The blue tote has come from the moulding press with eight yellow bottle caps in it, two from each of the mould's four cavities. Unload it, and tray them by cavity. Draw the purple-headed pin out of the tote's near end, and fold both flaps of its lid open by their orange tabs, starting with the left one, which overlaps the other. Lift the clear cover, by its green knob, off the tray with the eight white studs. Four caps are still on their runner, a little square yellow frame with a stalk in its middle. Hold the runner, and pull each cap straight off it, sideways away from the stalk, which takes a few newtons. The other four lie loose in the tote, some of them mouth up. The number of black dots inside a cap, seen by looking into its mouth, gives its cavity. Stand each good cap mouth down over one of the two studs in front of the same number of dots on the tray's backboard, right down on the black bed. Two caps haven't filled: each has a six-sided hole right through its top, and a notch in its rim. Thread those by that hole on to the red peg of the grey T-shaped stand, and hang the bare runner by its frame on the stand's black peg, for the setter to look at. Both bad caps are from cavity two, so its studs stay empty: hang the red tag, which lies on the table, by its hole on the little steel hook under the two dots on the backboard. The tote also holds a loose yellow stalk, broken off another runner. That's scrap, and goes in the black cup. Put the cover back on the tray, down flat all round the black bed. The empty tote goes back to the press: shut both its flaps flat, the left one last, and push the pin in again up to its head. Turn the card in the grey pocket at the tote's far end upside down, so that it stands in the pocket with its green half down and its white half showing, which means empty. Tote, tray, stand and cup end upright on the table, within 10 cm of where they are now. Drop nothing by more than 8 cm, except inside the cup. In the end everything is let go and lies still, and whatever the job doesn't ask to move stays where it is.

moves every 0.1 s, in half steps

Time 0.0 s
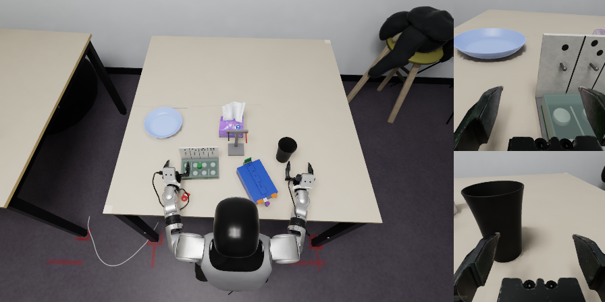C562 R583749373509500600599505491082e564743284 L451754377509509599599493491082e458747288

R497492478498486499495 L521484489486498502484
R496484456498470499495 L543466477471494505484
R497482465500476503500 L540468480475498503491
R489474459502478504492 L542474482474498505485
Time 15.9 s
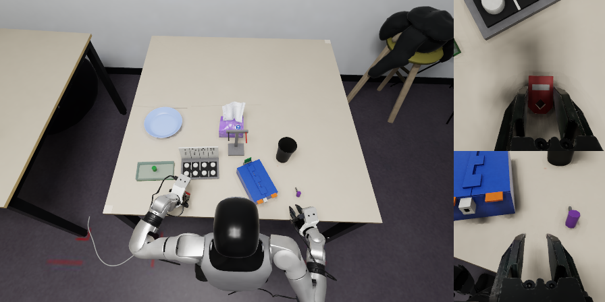C562 R570756325475543587596504526023e569727243 L460767341523586546590500456025e432722284

R417504490512482504500 L503464502504506505490
R420508492512484504500 L504454505508508506490
R418510492512484504495 L505458519518512509490
R415512493512482504495 L505470524522514514490
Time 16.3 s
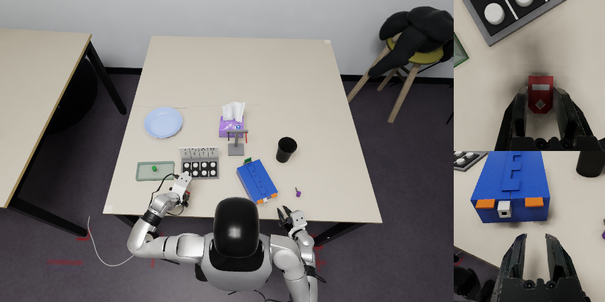C562 R557757324465535587593503536020e563729242 L460762342521585547587505451025e432720285

R418512492511484506500 L505478526523516515490
R416512494511484506500 L505482526524516518490
R412512493511484506500 L507484528525518519490
R416512494511484506500 L508484526524518518490
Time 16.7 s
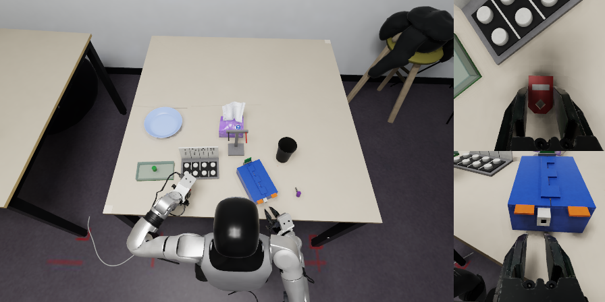C562 R543758324457528586590501544018e559731241 L461760345518581555581520445025e432719286

R444508495506488505500 L507484530527520521490
R470504497502494504500 L507482533530522523490
R485502496 L510482536533526526490
R490502497 L510482536533526526490
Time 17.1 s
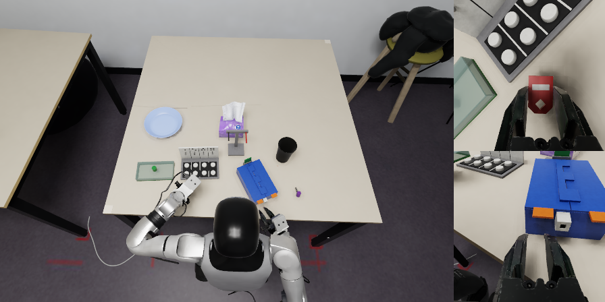C562 R539759324454526585588500547018e558732242 L463759350515574565570539440025e431718286

R490502497 L512482534533526526490
R490502497 L512482534535526527490
R492502497 L512480534535528527490
R497502498 L510478536535528527490
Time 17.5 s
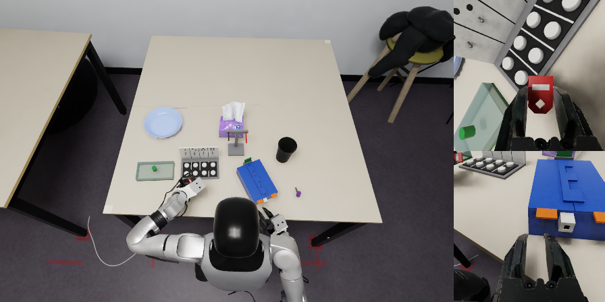C562 R538759323453525585588502548018e557732242 L464757355516564576553559439025e432718287

L510480536535526527490
L512482534535526527490
L512482534535526527490
L512482534535528527490
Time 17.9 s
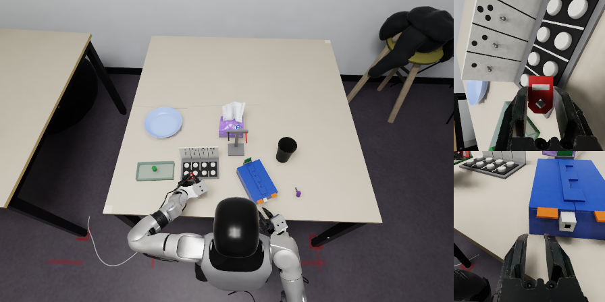C562 R538759323453526585588502548018e557732242 L466756360519551584534576445025e432718289

L513482533532528527490
L514482531532528527490
L514482531533526526490
L514484531533526526490
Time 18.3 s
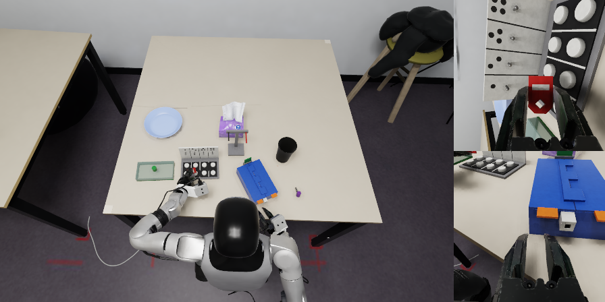C562 R538759323453526585588502548018e557732242 L468754365525539589514589457025e433719291

L514482531535526527490
L514482531534528528490
L514484531532528527490
L512486530532528527490
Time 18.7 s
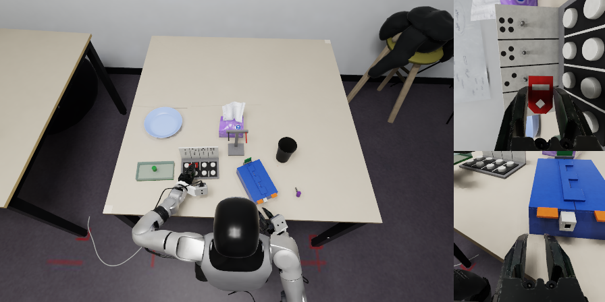C562 R538759323453526585588502548018e557732242 L470752370534527590494596474025e434721294

L514490528532526527490
L514490528531526526490
L510494520521518519490
L504494518514512511490
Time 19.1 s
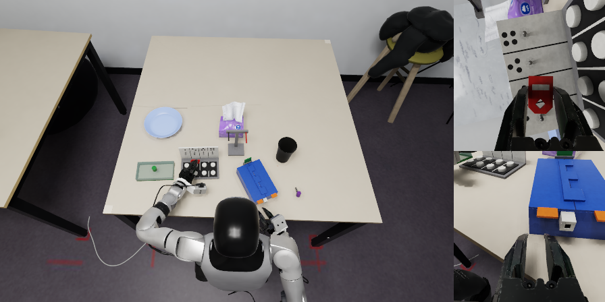C562 R538759323453526585588502548018e557732242 L471752374542519589479597489025e436723297

L504496518510508507490
L504492521509506504490
L503494520508506506490
L503492520508506503490
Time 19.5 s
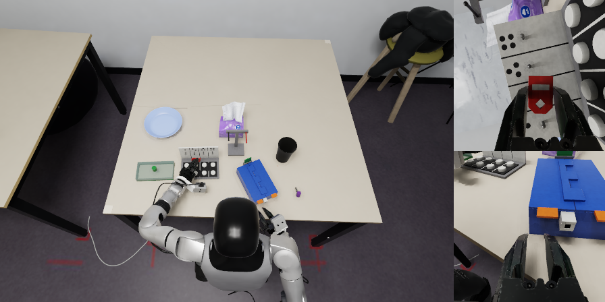C562 R538759323453526585588502548018e557732242 L472752377545517588476597494025e438724299

L503492520509506504490
L503492515508504503490
L501492508
L501490506
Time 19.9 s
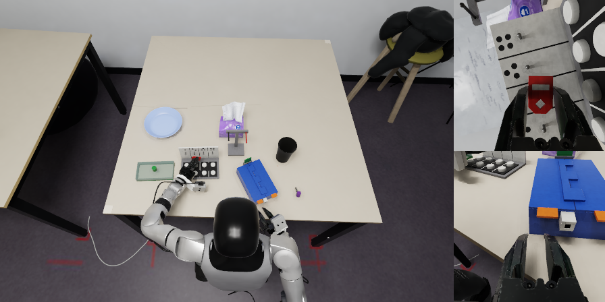C562 R538759323453526585588502548018e557732242 L472753379546516587474597496025e439724301

L504488505
L504488505
L504486505
L502490504
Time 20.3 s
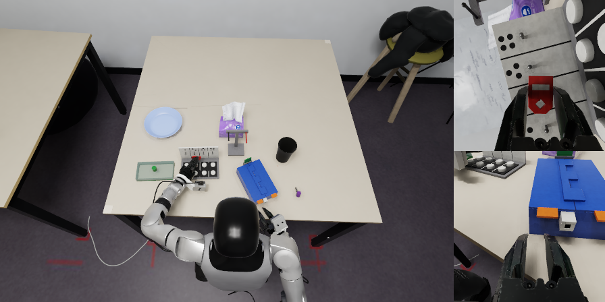C562 R538759323453526585588502548018e557732242 L472752379547515587474597497025e439724301

L503492502
L500494503
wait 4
R489504521 L500500507
R480510543 L502502514
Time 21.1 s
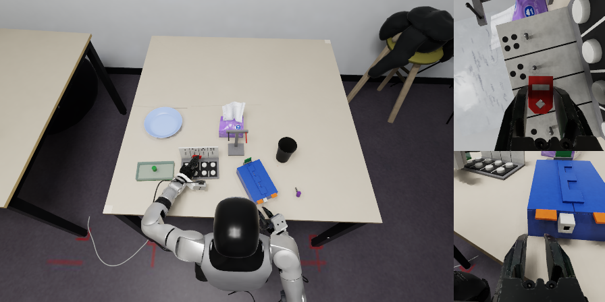C562 R538759326454524585588502547018e557733243 L473751380547514587475597498025e440724302

R480512540 L500504513
R487514523495498496500 L501508506
R495506506 L501510506
R499498502 L501510511
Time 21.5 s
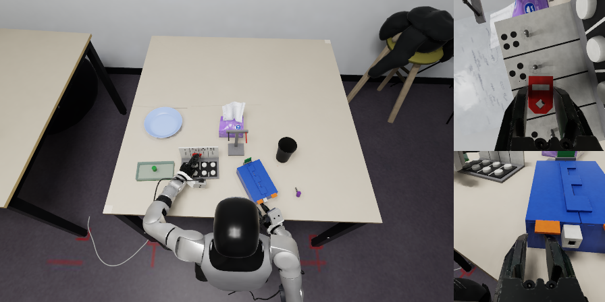C562 R535760329453526585588504547018e557737247 L473751382547514587474597498025e441724303

R497484500 L498508516
R499474502 L499506517
R497466500 L499504512
R493456500 L499504504
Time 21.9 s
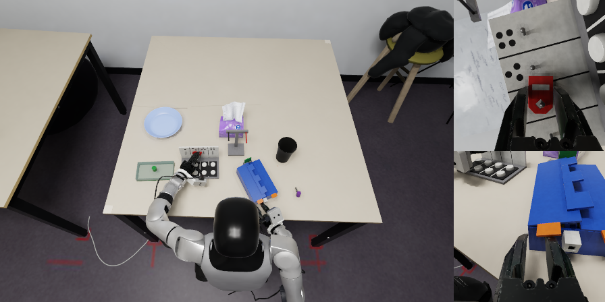C562 R535757329453527584588503548018e557736246 L473752384547514587474597498025e443725306

R485458496 L500504500
R479466494 L500504500
R472478491
R467486490
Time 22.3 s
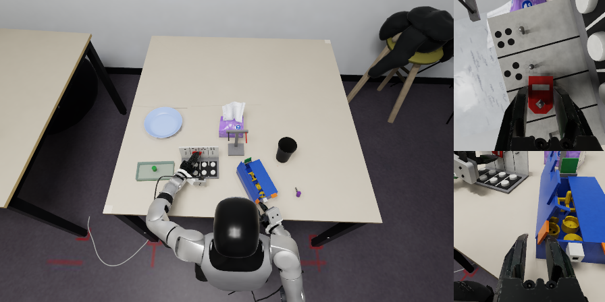C562 R532752328454526585588504547018e557735244 L472752385547514587474597498025e443725306

R470496490
R470500490
R494502498502498497507
R518502506502498497507
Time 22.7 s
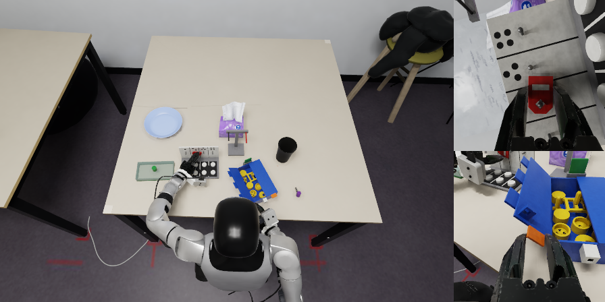C562 R529752326453526584588503548023e555734243 L473752384547515587474596498025e443725306

R521510506502498497507
R519514502
R509510494
R510502490
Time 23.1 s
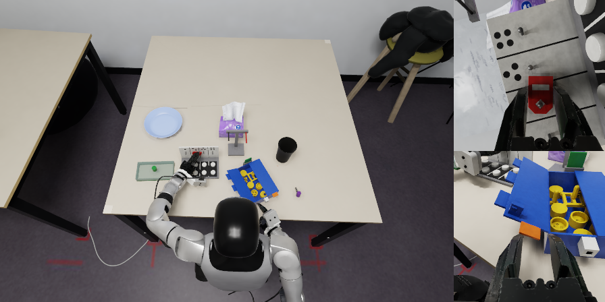C562 R532755326454528584588500548028e556733243 L473752384547515587474596498025e443725306

R519494469
R531494453
R553496473504504505494
R570496504505506506494
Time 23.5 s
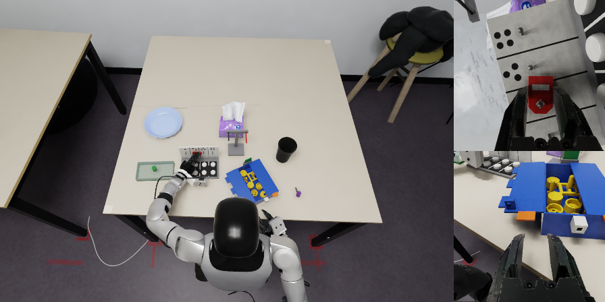C562 R538756320454528584588500548024e558729238 L473752384547514587474596498025e443725306

R568498517504506505500
R573502520502508504495
R570502524502508504495
R569502525500510503500
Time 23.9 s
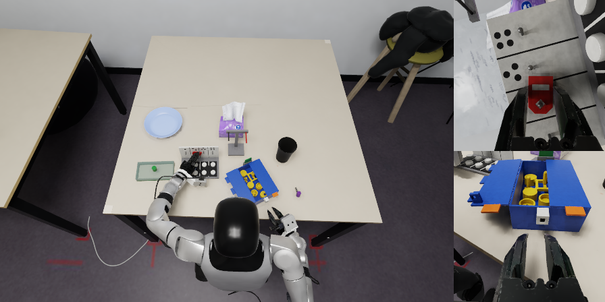C562 R549757323456527586589500545018e562730241 L473752384547514587474597498025e443725306

R548500517500508503500
R535502520500506503500
R526504525502506504500
R525504527500506503500
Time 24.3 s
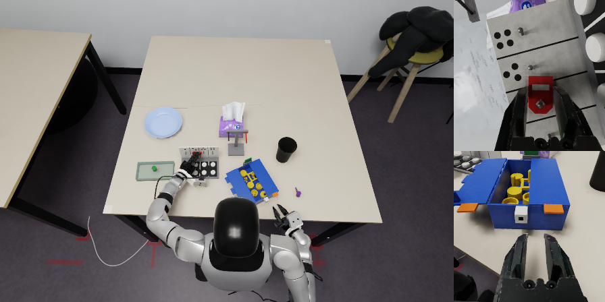C562 R554758327459527587590500543018e564732245 L473752384547514587474597498025e443725306

R523504523499506504500
R520502520
R518502519
R518500516
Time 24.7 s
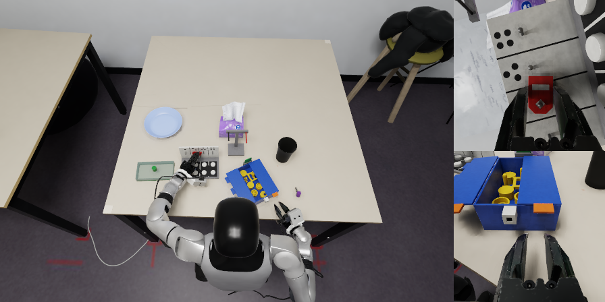C562 R556760330460527587591501542018e565733247 L473752384547514587474597498025e443725306

R518500516
R518498516502504501500
R515496514
R511494509
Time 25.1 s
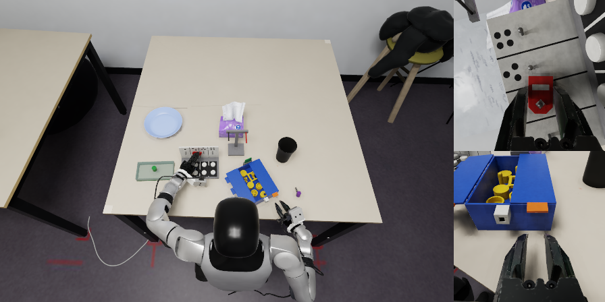C562 R557760331460527587591501541018e566734249 L473752384547514587474597498025e443725306

R511494506
R509494504
R508492506
R508490506
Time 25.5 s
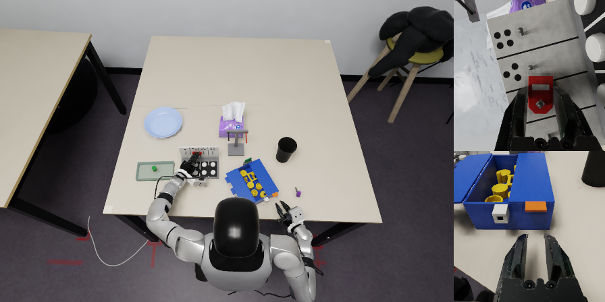C562 R558760331460527588591501541018e566734249 L473752384547514587474597498025e443725306

R506492505
R503496502
hold
hold
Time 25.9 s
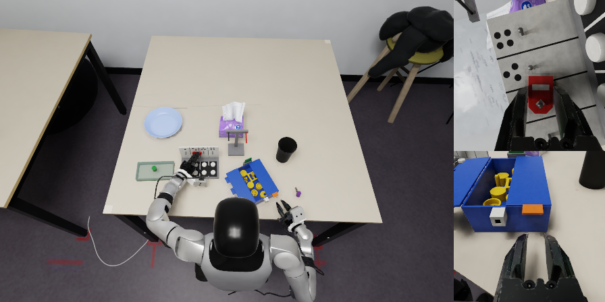C562 R558760332461526588591502540018e566735250 L473752384547514587474597498025e443725306

hold
R495502526500496500500 L501500498500500500514
R490506553500494500500 L500500500500500500510
R489512547 L500500500500500500507
R489516524
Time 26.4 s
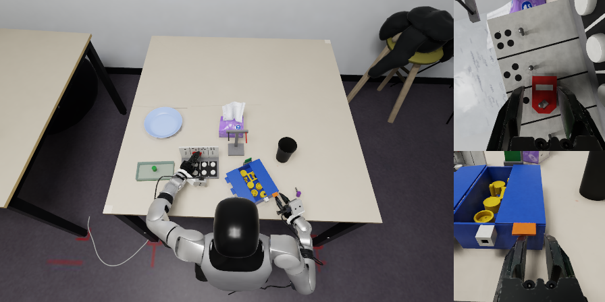C562 R557759339459525588591502542018e568737256 L473752384547514587474597498034e443725306

R494510505
R496502499
R497490498 L493496470
R497480498 L487492442
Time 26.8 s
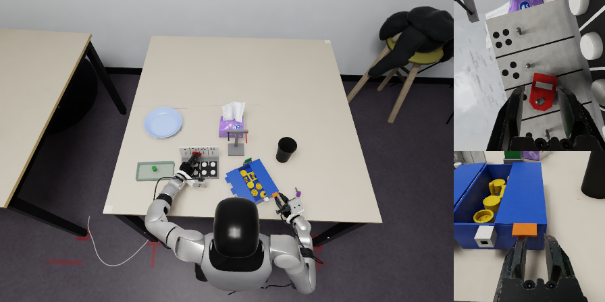C562 R557759339458527587590502543018e569737256 L471753381546516587473596497034e441724304

R498480499 L495486441
R502472501 L506480472
R505464504 L505484494
R512464507 L500494500
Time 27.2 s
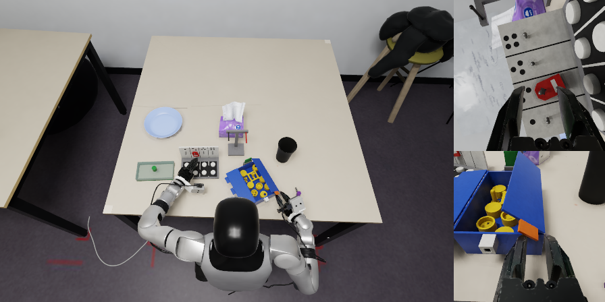C562 R558755340458527587590502543018e570736256 L471751376547515587474597498034e437723299

R518470509 L497498500
R526482512 L496498499
R527486513 L496498499
R529498512
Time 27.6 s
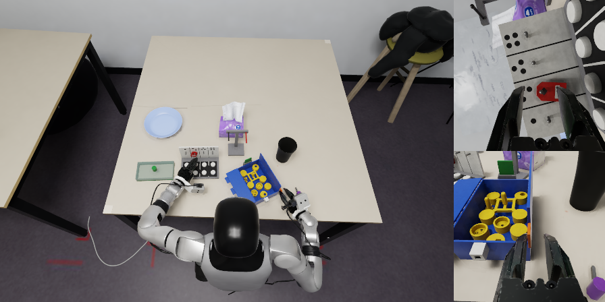C562 R561752342458526587590502543018e573735257 L471751376547514587474597498034e437722299

R527502511
R507506500500500500508
R486506489502500501508
R483508487503500500507
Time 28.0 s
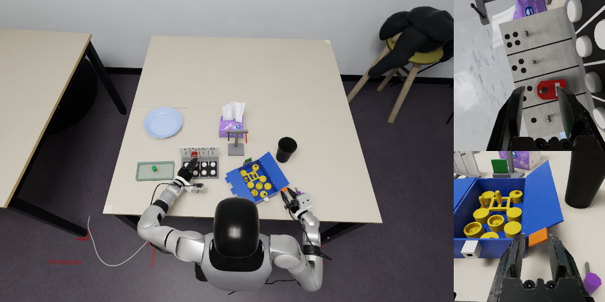C562 R563752342460525588591503541026e573735258 L471751376547514587474597498034e437722299

R487514490
R494516488
R501514483496496495500
R505512476496496495500
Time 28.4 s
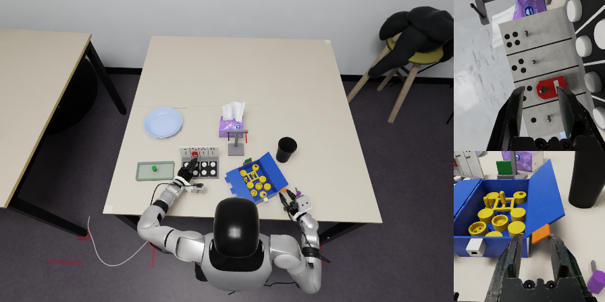C562 R562753340458524587591504542028e572735256 L471751376547514587474597498034e437722299

R509508474496498495500
R514502478
R512502481
R509498484
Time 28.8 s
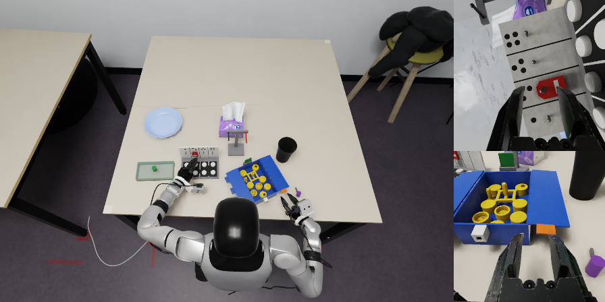C562 R564754336458526587590504543028e571733253 L471751376547514587474597498034e437722299

R509500484
R508500483
R509500484
R506500489
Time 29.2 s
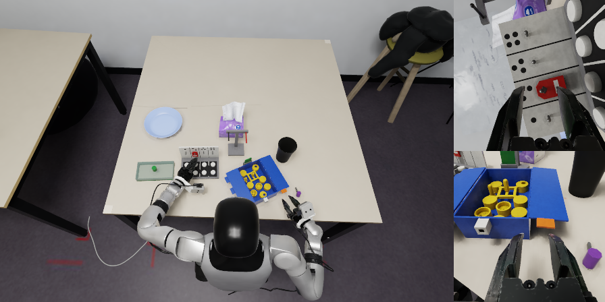C562 R565754333458526587590502543028e571732251 L471751376547514587474597498034e437722299

R504500495
R502500497
hold
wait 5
R495470506488500493500
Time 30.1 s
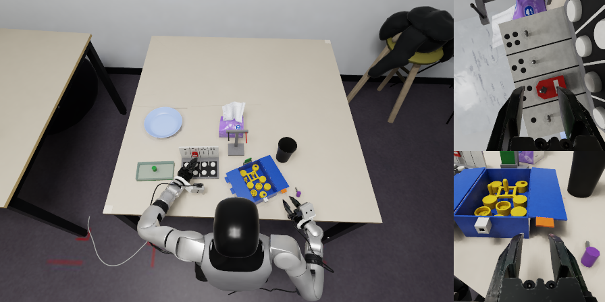C562 R565753333458527587590502543028e572731251 L471751376547514587474597498034e437722299

R487440513475498486500
R462448529465498486500
R446474544464498488500
R451498538472500491500
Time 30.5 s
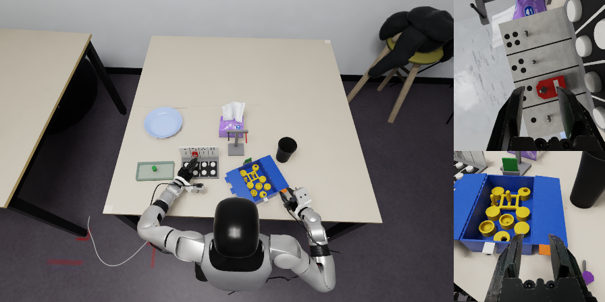C562 R559744340461543581590499544028e581727259 L471751376547514587474597498034e437722299

R450516532469500491500
R449522537467500490500
R444520543469498488500
R445530539464500488505
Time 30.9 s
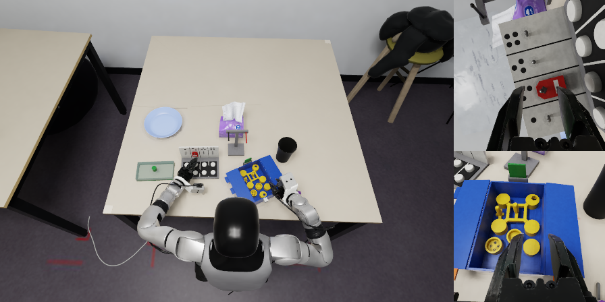C562 R550743349463555575590500544029e582729278 L471751376547514587474597498034e437722299

R448534538463500486505
R450530535465498486500
R471530518473498487500e486480567
R476524515479498489500e495472549
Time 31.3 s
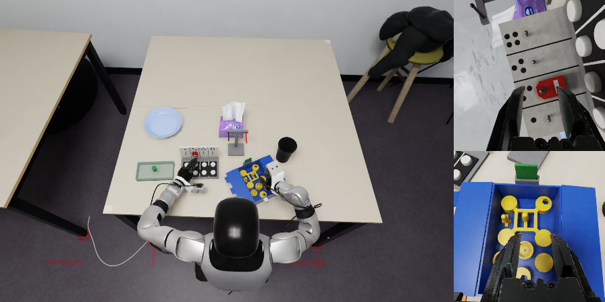C562 R542747354468569565590501544032e576729296 L471751376547514587474597498034e437722299

R475516519483498492500
R466506524485498496500
R477508520486500495500
R482506517489500494500e496472532
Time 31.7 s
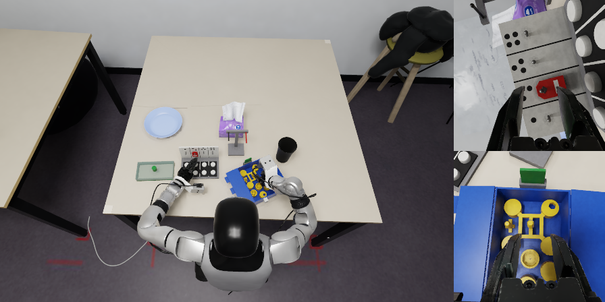C562 R538749358469575559590502544032e574726303 L471751376547514587474597498034e437722299

R486502515491500496500e505468524
R488498516494500498500
R483500512494498498500
R488496516
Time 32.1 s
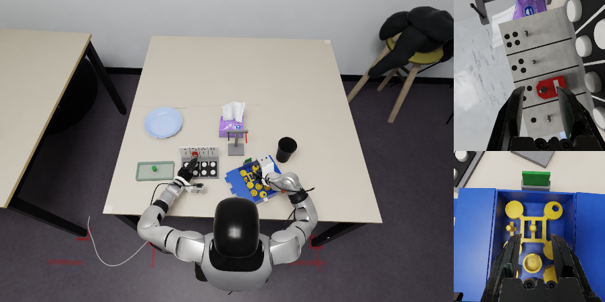C562 R536750360471578555590502544032e574723306 L471751376547514587474597498034e437722299

R486494515497498498500
R494494511e501478516
R498494509e506480509
R498492506
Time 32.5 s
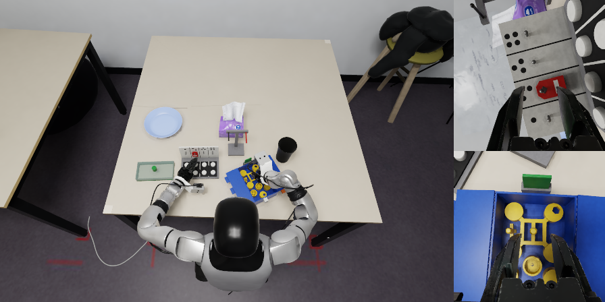C562 R535751360472580554590502545032e574721308 L471751376547514587474597498034e437722299

R495490506
R497488508
R498488509
R501492506
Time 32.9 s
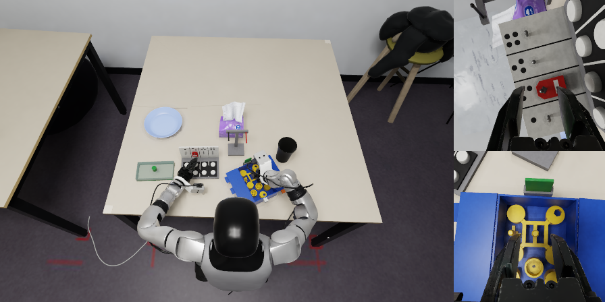C562 R534750361471579554589502545032e574720308 L471751376547514587474597498034e437722299

R500496503
hold
hold
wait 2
R496528505 L525494481498514493500
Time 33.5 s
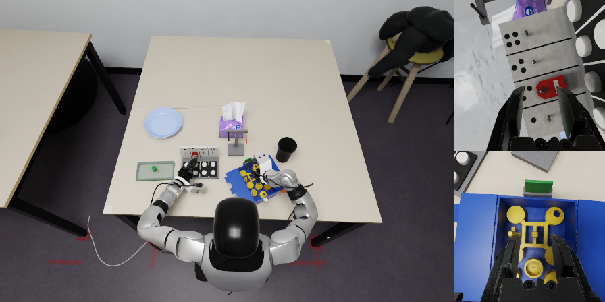C562 R534750361470579553589503545032e574721308 L471751376548514587474597498034e437722298

R494558511 L546486462497530485500
R503550515 L543486467497526485500
R513548515506504492496 L549486462498528483500
R510550510505502494500 L555484454497532480500
